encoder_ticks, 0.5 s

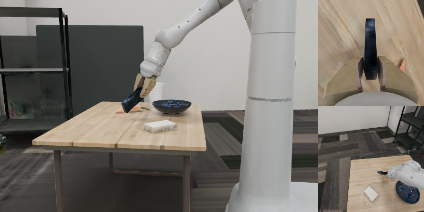R joints -24 24 42 108 -30 29 -29, 511 -205 116, 44 11 -89, 81 -48 34, 25. Camera 237 1026 298, 15 -97 -19, -99 -15 0
1770,2327,2530,3278,1704,2376,1722,25

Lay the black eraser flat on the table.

1522,2608,2704,3071,1989,2317,1386,0
